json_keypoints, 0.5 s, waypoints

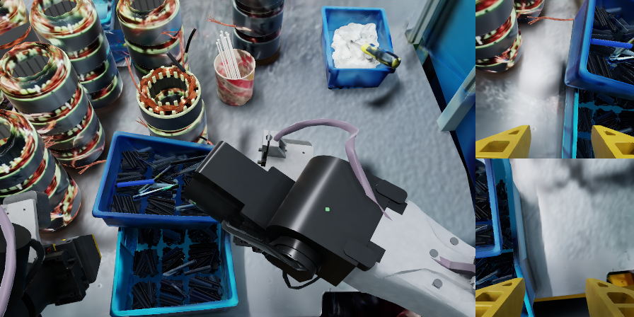R 186 -77 212, 45 -3 -89, -14 -99 -4, 42. L 165 196 187, 70 -8 -71, 10 -97 21, 42. Camera -15 -21 715, 50 -2 -86, -4 -100 0
{"right": {"points": [131.7, -73.9, 319.4, 190.1, -46.1, 213.7, 181.2, -107.7, 210.9]}, "left": {"points": [81.5, 206.1, 272.9, 168.1, 166.4, 193.7, 161.9, 226.4, 180.8]}}

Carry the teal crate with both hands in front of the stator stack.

{"right": {"points": [127.8, -77.5, 341.8, 180.7, -35.8, 237.7, 179.5, -97.5, 230.9]}, "left": {"points": [82.9, 209.6, 286.2, 166.4, 169.2, 203.9, 168.0, 231.4, 198.6]}}
